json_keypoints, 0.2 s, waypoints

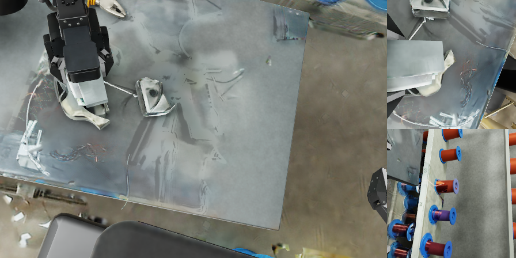R 360 -327 238, 93 26 -26, 27 -96 -1, 107. L 378 212 80, -30 -16 -94, -51 86 2, 63. Camera 146 57 853, 25 -8 -97, 29 -94 15
{"right": {"points": [248.5, -358.0, 269.1, 343.2, -265.9, 238.0, 376.9, -387.9, 237.0]}, "left": {"points": [414.1, 231.0, 193.0, 356.9, 247.2, 80.8, 399.2, 176.3, 79.5]}}

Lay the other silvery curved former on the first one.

{"left": {"points": [414.1, 230.8, 192.5, 350.9, 257.2, 80.5, 405.0, 165.8, 78.8]}}
